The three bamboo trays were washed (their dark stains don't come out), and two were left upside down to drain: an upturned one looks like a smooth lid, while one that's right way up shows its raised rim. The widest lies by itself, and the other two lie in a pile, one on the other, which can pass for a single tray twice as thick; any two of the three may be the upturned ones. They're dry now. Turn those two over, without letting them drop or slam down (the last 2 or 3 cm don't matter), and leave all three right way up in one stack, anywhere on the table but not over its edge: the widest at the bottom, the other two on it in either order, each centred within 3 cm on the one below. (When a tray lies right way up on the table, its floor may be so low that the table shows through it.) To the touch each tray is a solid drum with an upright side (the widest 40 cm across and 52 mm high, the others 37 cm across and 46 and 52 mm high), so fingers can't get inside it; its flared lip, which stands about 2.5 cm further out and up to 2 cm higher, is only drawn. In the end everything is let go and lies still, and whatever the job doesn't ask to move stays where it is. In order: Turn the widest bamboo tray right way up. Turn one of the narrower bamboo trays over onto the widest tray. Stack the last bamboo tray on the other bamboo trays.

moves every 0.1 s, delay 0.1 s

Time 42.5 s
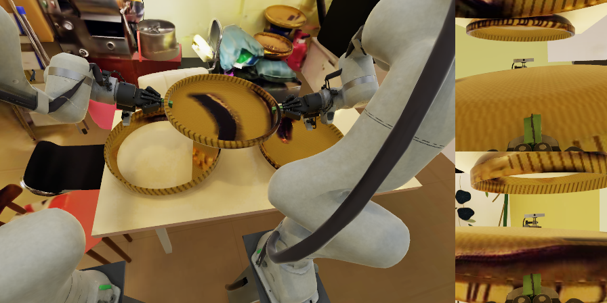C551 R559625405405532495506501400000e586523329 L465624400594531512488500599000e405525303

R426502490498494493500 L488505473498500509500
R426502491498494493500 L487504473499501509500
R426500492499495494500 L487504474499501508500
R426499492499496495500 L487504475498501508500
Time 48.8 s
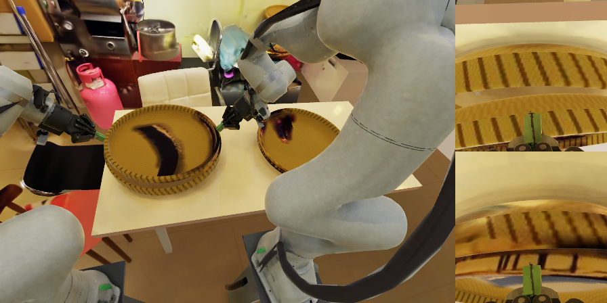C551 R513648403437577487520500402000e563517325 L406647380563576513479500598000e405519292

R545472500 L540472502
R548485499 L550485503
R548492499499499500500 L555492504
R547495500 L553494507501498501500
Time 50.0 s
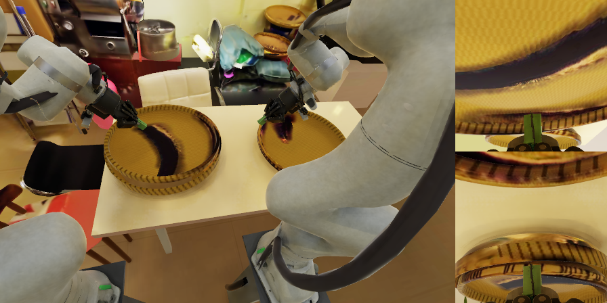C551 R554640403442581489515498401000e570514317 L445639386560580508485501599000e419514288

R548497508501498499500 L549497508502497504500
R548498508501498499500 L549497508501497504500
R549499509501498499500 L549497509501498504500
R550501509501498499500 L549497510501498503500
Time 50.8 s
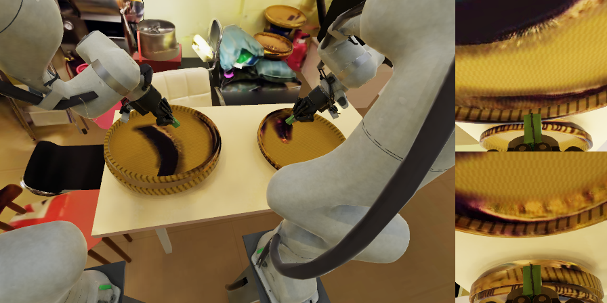C551 R582637404448585494510499401000e575514316 L474637389553584508487499599000e427514289

R552508511499498499500 L549505516500500504500
R552508512499498499500 L549506517500500503500
R553508512500498499500 L550506517500501503500
R554509511500498499500 L551506517500501503500
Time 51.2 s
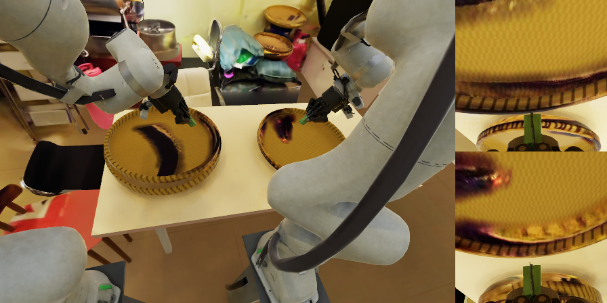C551 R597637405452587496508499400000e579515318 L488637392549587506489499599000e429516294

R554509510499498499500 L551506517500500503500
R554510510499497499500 L551506517500500503500
R554510510499497499500 L551507517500500503500
R554511510499497499500 L550507517500500503500
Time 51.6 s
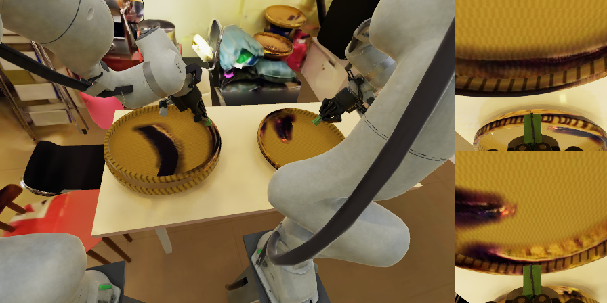C551 R611637405455589498505500400000e583517320 L503637394546589504491500600000e432519299

R554512510499497499500 L550508518500500503500
R555512510499497499500 L551509518500500503500
R555513510499497499500 L551509518500500503500
R555513509499497499500e523526531 L552510517500500503500
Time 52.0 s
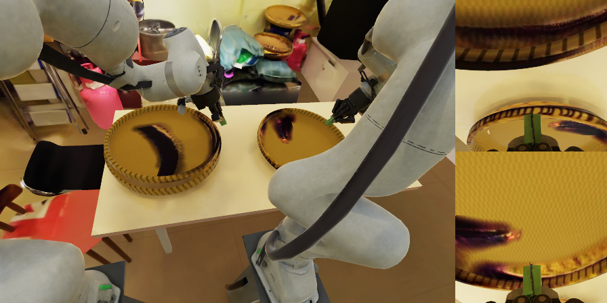C551 R626637406458591499503500400000e587520324 L517637397543590503493499600000e436523305

R555514509498497500500e524528532 L552511516499501503500
R555515509498497499500 L552511515
R554517511498497499500 L552512514499501502500
R553519511499496499500 L551513514499501503500
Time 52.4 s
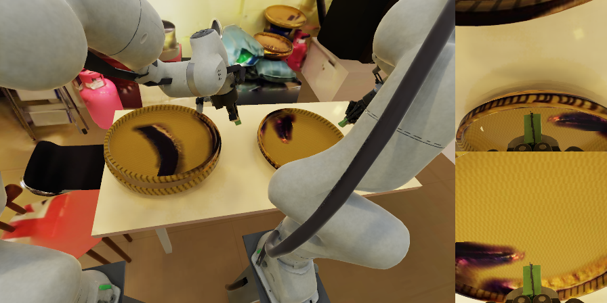C551 R641638407460592500501501400000e592524327 L531639400540591503494499600000e443529311

R553520510498496500500 L551515514499500503500
R551526508498496500500 L548521513
R546531507498496500500 L543525512
R539533507498495500500 L537528511499500502500
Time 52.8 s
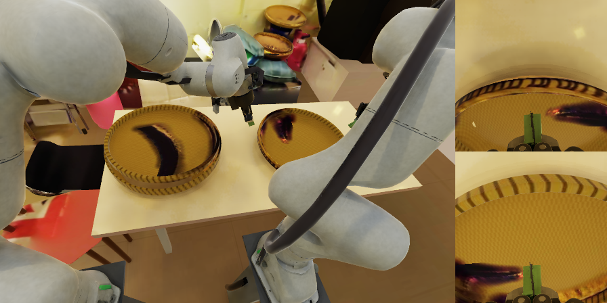C551 R654641408462593501499501400000e598530332 L545641402539592503495499600000e450536316

R532532506498495501500 L530526509
R523525506498495501500 L522520508
R516524505498495501500 L515518505
R511523505499495501500 L509517503
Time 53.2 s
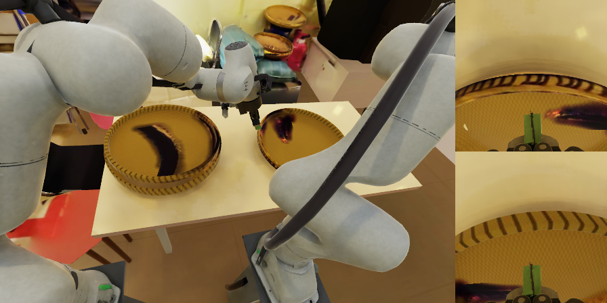C551 R662647408463593501499501400000e603536335 L553648404539592502495500600000e456543320

R507522504499494501500 L506517501
R507522503499495501500 L506516500
R507522504499495501500 L506516500
R508523504499495501500 L507515501
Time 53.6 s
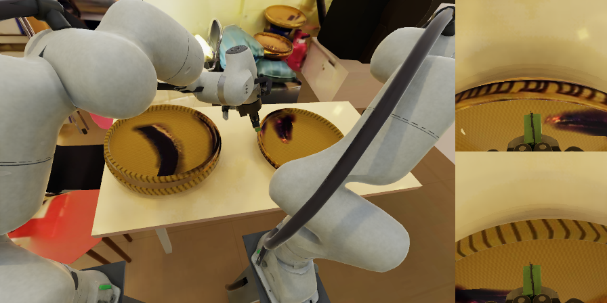C551 R662650408462593500500500400000e605538336 L553651405538592501495501600000e457546321

R508523505500495500500 L507516501
R508523505500496500500 L508515502
R508520505500496500500 L508512502
R507517505500496500500 L508509502
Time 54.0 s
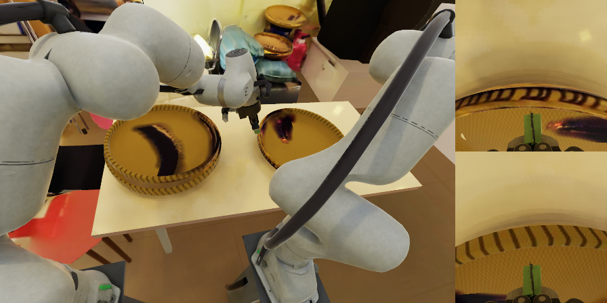C551 R662652408462593499500499400000e605539337 L553654404538593500495502600000e457547322

R507515505500496500500 L507507502
R507513506500496500500 L507506502
R507513506500496500500 L507506502
R507513506500496500500 L507506502
